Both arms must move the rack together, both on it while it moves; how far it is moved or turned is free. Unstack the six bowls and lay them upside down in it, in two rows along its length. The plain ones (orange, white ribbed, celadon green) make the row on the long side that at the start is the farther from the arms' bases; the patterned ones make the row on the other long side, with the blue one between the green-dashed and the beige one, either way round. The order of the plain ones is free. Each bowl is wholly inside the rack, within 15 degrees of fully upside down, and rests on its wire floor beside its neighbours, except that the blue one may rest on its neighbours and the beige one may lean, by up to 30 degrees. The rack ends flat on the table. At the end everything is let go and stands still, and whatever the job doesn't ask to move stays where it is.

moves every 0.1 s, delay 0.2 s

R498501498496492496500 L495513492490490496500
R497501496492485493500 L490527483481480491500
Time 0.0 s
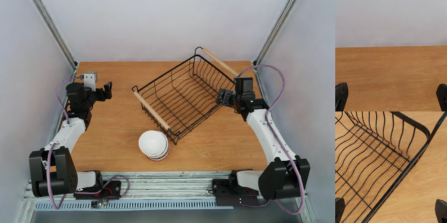C560 R570690378502574567597515481093 L424683395519529594598490483093

R498491506491478490500 L503521471476475487500
R502475518493475489500 L515506461477472486500
R504461530497473489500 L530488456480473486500
R505459534497472489500 L536473456483472486500
R504465534497470489500 L537472458484472486500
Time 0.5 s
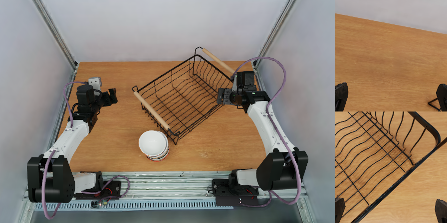C560 R571687383496580560600505499093 L432689385507551586597477506093

R503472534497469490500 L536480457482472487500
R503483532497469490500 L534490457480472488500
R503489532497469491500 L533498459479472490500
R503498531498469493500 L533504462478473492500
R504504532498469494500 L533506463478474494500
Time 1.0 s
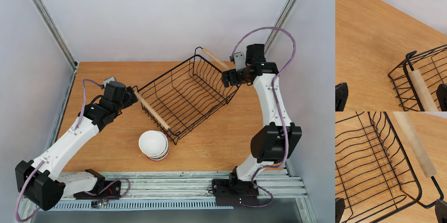C560 R573677398488582556596494528093 L454679372502564577589464527093

R505508532499472495500 L534504470482477496500
R506508534500476496500 L536502476485481497500
R504504527502482498460 L526500483490485499460
R504500521503487499460 L518497490493489500460
R501496508502491500470 L503496494497492501470
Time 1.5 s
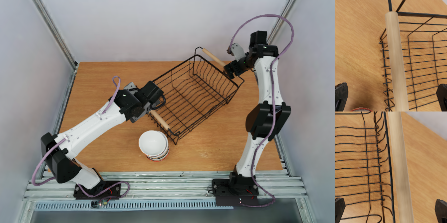C560 R577681416478584550581488557078 L477681361495582558578467553078

R500492503502494501494 L496494497499494501494
R499492498502496501500 L493495497500496502500
R499494498501497501500 L494494499500497502500
R500494498 L494493500
R500494499 L495493501
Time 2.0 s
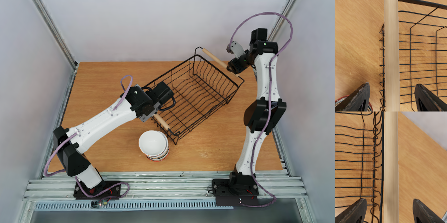C560 R577682418476584549577486562048 L479682360493584554574468559048

R500494499 L496495501
R500496500 L497498501
L497500501
hold
hold
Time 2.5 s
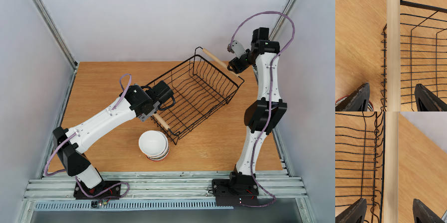C560 R577680418474583549576487563048 L478680360491584554574469560048

hold
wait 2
R499503509502501500500 L507502508502502497500
R499505517504502500500 L512504516504503495500
R495517521503502500500 L508516521503503496500
R490528524502502500500 L500530524501501499500
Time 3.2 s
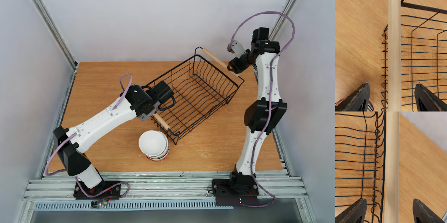C560 R577681418474583549576487563048 L479680361492583556574467559048

R489531521500502500500 L493537520498500502500
R488530517498501500500 L493534515497500503500
R491519514 L498522509497502501500
R495510509 L500514504
R497502507502502499492 L500510502498502499492
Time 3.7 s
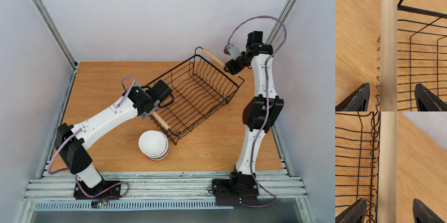C560 R575690423473584547576489564048 L478688367490582556573468560048

R498497506503502499492 L499510500498502500492
R498497506503502499494 L499510499497502500495
R498497504502502499500 L498511499497502500500
R498498503 L499508499
R497499501 L500505500
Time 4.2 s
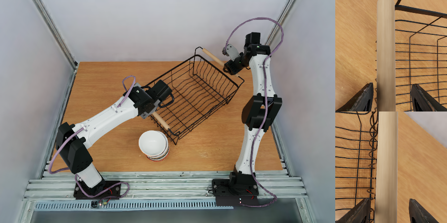C560 R575691424473583548577488563040 L478689368490582557574468559041

R498499500501501499479 L501501500500500499478
R500499499500501499479 L501499499500500499478
R501496499501500499487 L500499499500500500487
R501491499 L500498500
R501491499 L500498500
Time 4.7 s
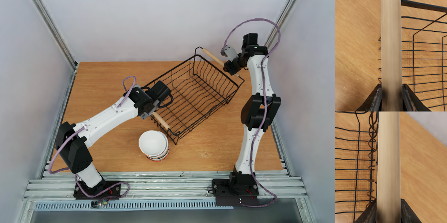C560 R574693425474584548577488562020 L477691368491583555575469559019

R501492499
R502492499502500500480 L500498500500500499481
R501492499502500500480 L500498500500500499481
R501492500502500500482 L500498500500500499482
R501492500502500500482 L500498500500500499482
R501492500502500500482 L500498500500500499482
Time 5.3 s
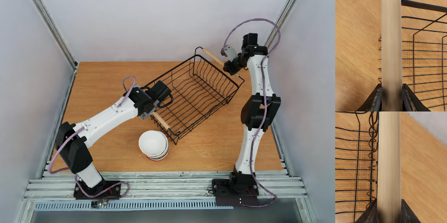C560 R574693425474584548577488562019 L477691368491583555574469559019

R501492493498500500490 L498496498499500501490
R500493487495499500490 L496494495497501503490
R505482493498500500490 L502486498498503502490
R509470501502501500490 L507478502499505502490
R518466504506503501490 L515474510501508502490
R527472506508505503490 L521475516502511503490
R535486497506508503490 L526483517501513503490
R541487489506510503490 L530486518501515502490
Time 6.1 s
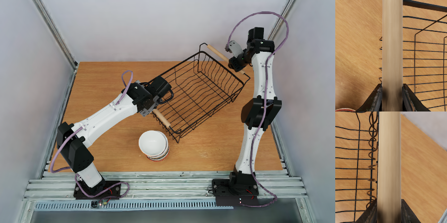C560 R580684422479585549580485559019 L480685369494584554576469557019

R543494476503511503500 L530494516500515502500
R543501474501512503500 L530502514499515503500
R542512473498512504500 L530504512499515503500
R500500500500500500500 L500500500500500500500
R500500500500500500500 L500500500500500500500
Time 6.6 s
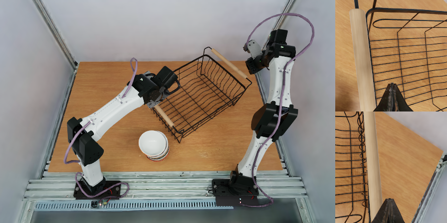C560 R595676413487581557587481546000 L489681375503583555584468544000

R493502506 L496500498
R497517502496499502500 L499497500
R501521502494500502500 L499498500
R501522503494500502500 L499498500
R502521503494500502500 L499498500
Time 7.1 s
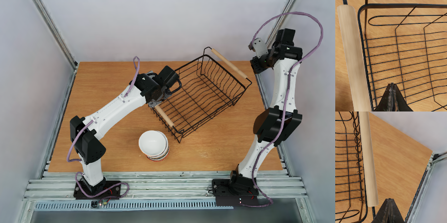C560 R597670411489578562587477544000 L491682375504584554585469542000

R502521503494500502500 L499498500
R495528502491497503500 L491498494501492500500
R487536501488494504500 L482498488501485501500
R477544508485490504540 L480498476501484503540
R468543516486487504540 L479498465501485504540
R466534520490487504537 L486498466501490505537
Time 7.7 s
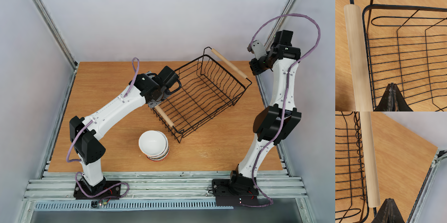C560 R597677411488582556587482546010 L488681374500584554581468549010

R468529517492489504509 L490498472501493504509
R479519507494492503506 L492499485501495504506
R488509502496495502500 L492502492501496505500
R492505499497496502500 L492503495501497505500
R492506498498497502500 L493503496501498505500
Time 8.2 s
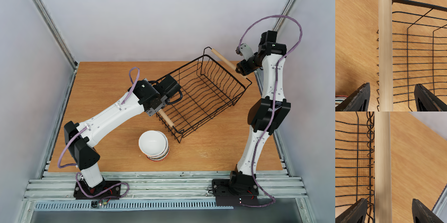C560 R589685418481586548582487556047 L487680365496584555578468554047

R492508499497497502500 L494503497501499504500
R492510499497497503500 L494502497500499504500
R493508500497498502500 L496501497500500503500
R494507500498498502500 L497499498
R496505500 L499499499
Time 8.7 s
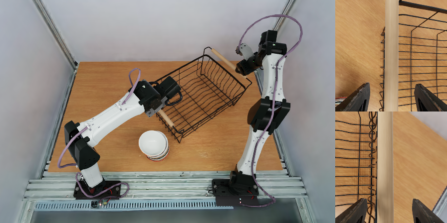C560 R588685417479586547581488557047 L485681364492584554577470556048

R498500500
hold
hold
hold
hold
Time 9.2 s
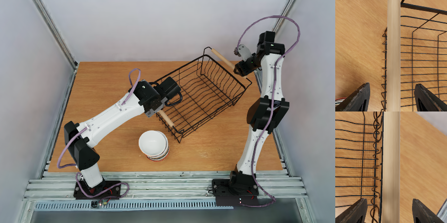C560 R587687417478586545581490558047 L484680364492583555577471556048

R501498508504501499500 L506503507502501498500
R501497517507502498500 L511506514503503496500
R496505520507502498500 L507517520502502498500
R491512520506501498500 L502525524501502499500
R491516515503502498500 L497527523499501500500
R494509512503502498500 L496526521498500501500
R501499511505503498500 L502516515
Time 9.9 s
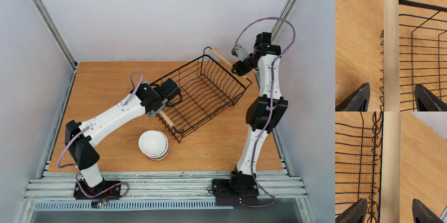C560 R583692421477586546579489560047 L484687368491583555578471556048

R505497508504504498500 L506512510
R506498506503504498492 L506512508498502499492
R505496504503504498492 L505512507498502499492
R505496504503504498495 L505512506497501499495
R505496503502504498500 L504511506
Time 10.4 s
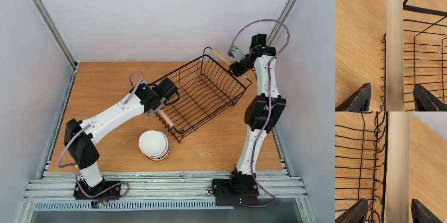C560 R582692423477585548579488560040 L483688370491582556578471555040

R504493503503503499500 L504509505
R503491502503502499500 L504506504
R501491501503501499479 L503501502500501500479
R501492499502501500479 L502498501501501499479
R500493499501500500486 L501497501501500500486
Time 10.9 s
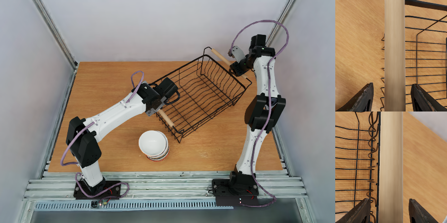C560 R584693424480585549581486557033 L484692371491584554578472556033

R499496499 L500497500
L499497500
L499498500
R500500500500499500480 L499498500500500500481
R500500500500499500480 L500497500500500500481
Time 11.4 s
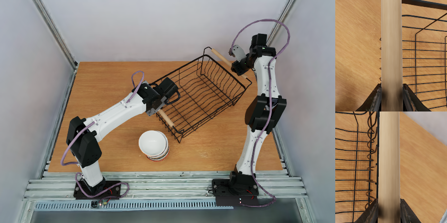C560 R584692423480584550581485557019 L484691372492584554578472555020

R500499500500499500481 L500497500500500500482
L500498500500500500482
L500498500501500500482
L500498500
L500498500
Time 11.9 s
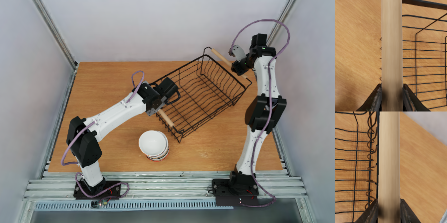C560 R584692423480584550581485557019 L484691371492584554578472555019

L500498500
L500498500
L500498500
R499499502 L500498500
R499499502 L500498500
R499499502 L500498500
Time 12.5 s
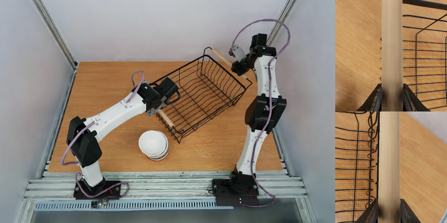C560 R584692423480585549581486557019 L484691371492584554578472555019

R499500502 L500498500
R499500502
R499500502
R499499502
R499499502
R499499502 L499498501
R499500502 L499498501
L499498501
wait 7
R499499497498500501490 L497496498499500501490
R498499493496500501490 L494494496498500502490
R500490496498501501490 L496487497498501502490
R502481498500501500490 L498480497498502501490
R509473495502504500490 L503474499499505501490
R517469493505506499490 L509472501500508500490
R526475481504509499490 L515477502499511499490
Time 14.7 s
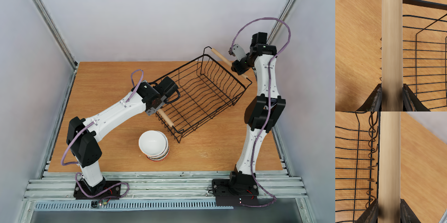C560 R583689423479585549580486558019 L483688371491584554578472556019

R537476470504512498490 L523481504499514498490
R546475461504515497490 L528485505499516497490
R549473458504515496490 L532488506500517496490
R546476459504515495490 L532492505500516496490
R544482459504515496490 L532495505499516497490
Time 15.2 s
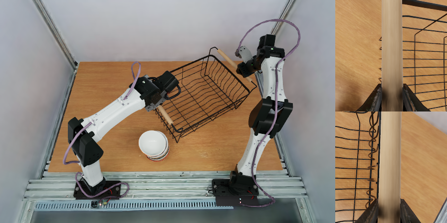C560 R589687414480585549585490552019 L486683372494584555583474549019

R542487458503515496490 L532497505498516498490
R541488457502515496490 L533498505498516498490
R539486458503514496490 L533498505499516498490
R537486458503514496490 L533499505499516497490
R536487457503514496490 L533499505499516498490
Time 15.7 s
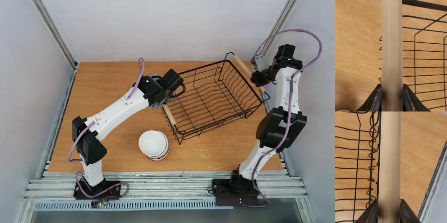C560 R604685398489585551592489537019 L494681372504584555590473534019

R536488456502514496490 L534499505499516498490
R535489457502514496490 L536500505499516498490
R534489458503514496490 L537500506499516497490
R533492459503514496490 L538502507499516497490
R533494459504514495490 L539503508500515496490
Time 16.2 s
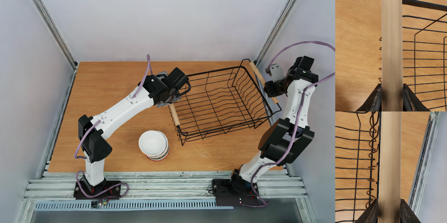C560 R615684382497585552597489523019 L503681374513584553594473521019

R530497465504513495490 L537506508501513496490
R527499470504512494490 L535508508501511495490
R520502480504509494490 L528512507501507495490
R515506487503507495490 L522515507500505495490
R511508492502505495490 L517518504499503496490
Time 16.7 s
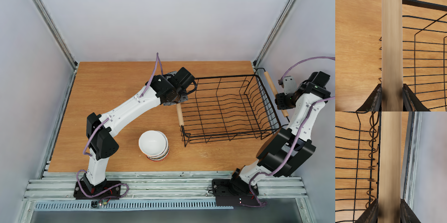C560 R624687369504585553599489510019 L512684375519583552596473508019

R509509494501504495490 L513522503498502496490
R507506494501504495490 L512519501498502497490
R506502493501503496490 L510515501498502497490
R504501493500503497490 L509509499498502497490
R503501493500503498490 L508507499498502497490
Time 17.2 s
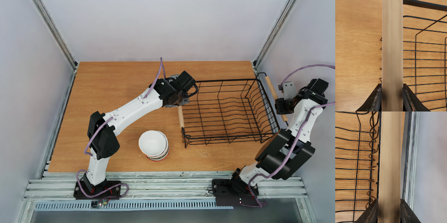C560 R625692368506584554599488508019 L513690376520584551596473507019

R503501493499503498490 L507506499498502498490
R502501493499503498490 L507505498498502498490
R502501493499503498490 L507504498498502498490
R502501493499503498490 L507504498498502498490
R502501493499503499529 L506504499498502498530
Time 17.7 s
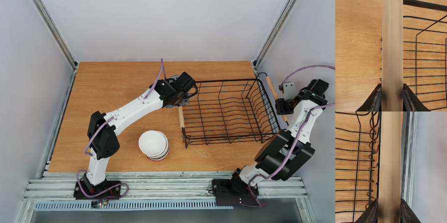C560 R625692368507584554599487508019 L513691376520583551596473507019

R502501494498503499529 L506504499498502498530
R502502496498502499527 L506504499498502498527
R500509494495502502500 L503505497497501499500
R500514494494502503500 L501506496497501500500
R499514494494502504500 L499506496497500501500
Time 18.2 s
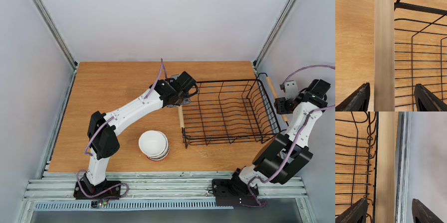C560 R626688368511581558598482507047 L515690377523582552595470505047

R498514495494501504500 L499506497
R495513492494501505500 L495502491497502504500
R493509491494500505500 L492498486496504505500
R493499488496500504500 L488483476498511505500
R493492487497499503500 L487466469501518503500
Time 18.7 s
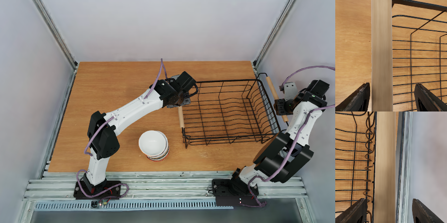C560 R626692366510584553599485506047 L515691375523584549596471505047

R495483486 L473458458503523503500
R498473487502500499500 L459458449503525505500
R500466490504499497500 L444475443501524509500
R500463492506499496500 L440491441499522512500
R499466495506498496500 L436506440496520515484
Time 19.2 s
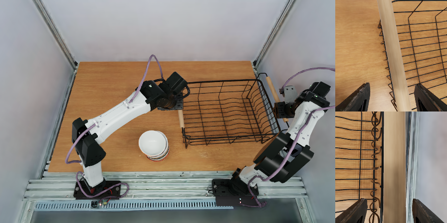C560 R625691361507587549599489505047 L505678361531584545595474482047

R498471497506498497500 L435512440495518517484
R497477499505498498500 L436512441494517517490
R497480500505498498500 L436512441494516518500
R497481501505498498500 L444513447494515517500
R498481502505498498500 L452515454494513516500
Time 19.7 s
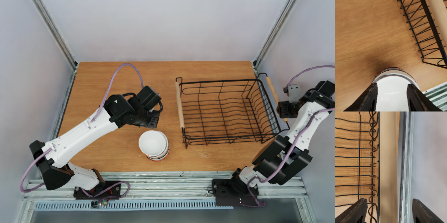C560 R626687360509587549599488504047 L481678339526589537592488463032

R498481502505498498500 L466517468494510514500
R498481502506498497500 L477517480494507513500
R498483502505498497500 L487514489496504510500
R498489501504498498500 L492511493497503507500
R499495502 L494509495497502506500
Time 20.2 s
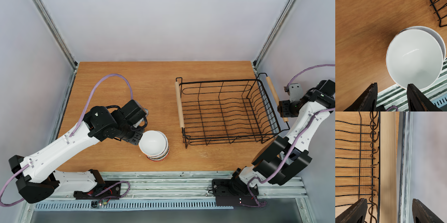C560 R625683360510585552599486505047 L469681328520593530588496453032

L494508497497501505500
R501503501 L494507497498500504500
R501503501 L495507497498500504500
R501503501 L496506498498500504500
R501503501 L497504499499500503500
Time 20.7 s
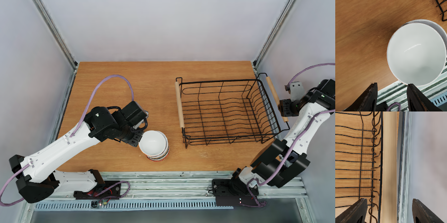C560 R625681360510584554599485506047 L469682327518594528588498452032

R501503501 L498503500
R501503501
R501503501
R501502501
R501502501
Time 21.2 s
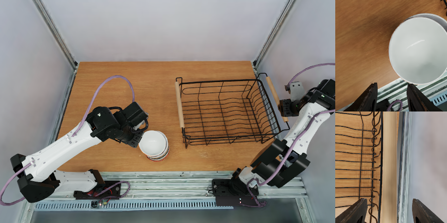C560 R625681360510584554599485506047 L468683326516595527588499452032

R501502501
R501502501
R501502500
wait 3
L506502502496502497500
L511504503493505496500
L514511513491503495500
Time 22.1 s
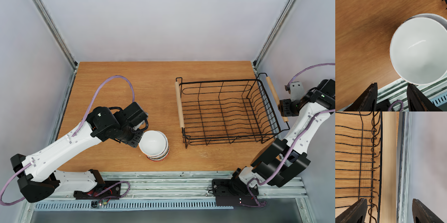C560 R625682360509584554599485506047 L468683326516595527587500451032

L516516524491499494500
L516522524494498494500
L516527517496499495500
L513530508497501496500
L510530505497501497500
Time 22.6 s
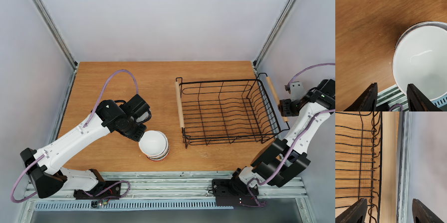C560 R625682360510584554599485506047 L469690332515597519588496453032

L508523504498500497500
L506518503498500497500
L506508504499499496500
L506503503499499496500
L506500503499499496500
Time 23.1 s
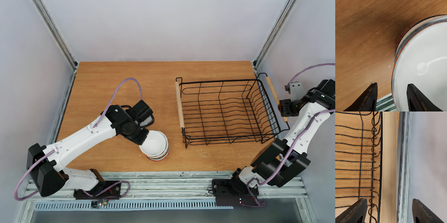C560 R625682360509584554599485506047 L470701332513598516587496451032

L505500503499499496500
L504500502498499497500
L504500502498499497500
L503500501498499498468
L503499501499500498468
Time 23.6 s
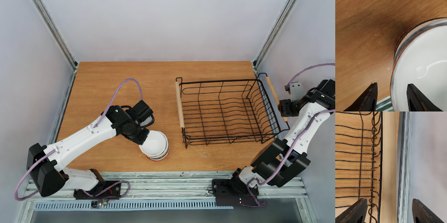C560 R625682360509584554599485506047 L471701333515598516588495452032

L503499501500500498484
L501498499
L500498498
L500498498
R489494499503502509500 L494494493497500502498
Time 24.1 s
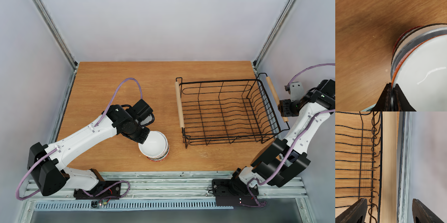C560 R625682360509584554599485506047 L472701333516597515588493452003

R478489497506504518500 L488490487495500505498
R467476496511506526500 L496473489495500501498
R460463495516508530500 L504457493497501496498
R447454497519508532528 L516448500499499486498
R437449500522507533528 L523449504500497478498
R425453500521503535518 L524458507498494471498
R418464499519500538500 L523462508498492466498
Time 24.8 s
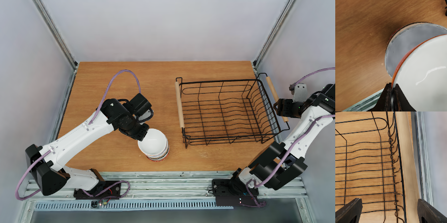C560 R615674358494575566599513495074 L474689333524596513587485453003

R415473498516497540500 L529461512499491460498
R417474498515495541500 L535460515499491457498
R422471498515494540500 L543462518497493456498
R426468497515492539500 L549460522496494455498
R430467495514490539500 L554458525496496454498
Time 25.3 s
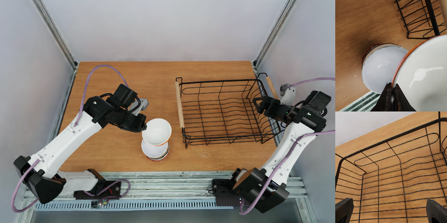C560 R587665356468553579586552500075 L480680336556582514580451465003

R434466494513489538500 L555454525495497453498
R439465492511487538500 L555452525494498453498
R442464491510486538500 L554451524493500454498
R448463490509485538500 L550452522491501455498
R452464489508484538500 L546450520490502456498
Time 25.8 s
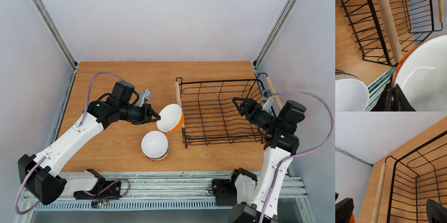C560 R562660352443522579555582517075 L496674344585551513553418480003

R457465488507483537500 L541451516489502458498
R461465488506483537500 L537451512489503460498
R466476491501484534500 L532462507488503466498
R471487496497485531500 L529471503488504471498
R479494500495489524500 L523478499491504478498
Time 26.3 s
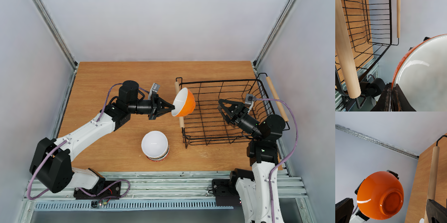C560 R546656348425494565516595527075 L508670353597520511520402500003

R485498504494493518500 L517482497495504483498
R493491502498497511500 L510479496500503487498
R497488500501500507500 L506477495503502489498
R500487499503501504500 L504478495505501491498
R500491500502501503500 L504481495505501493498
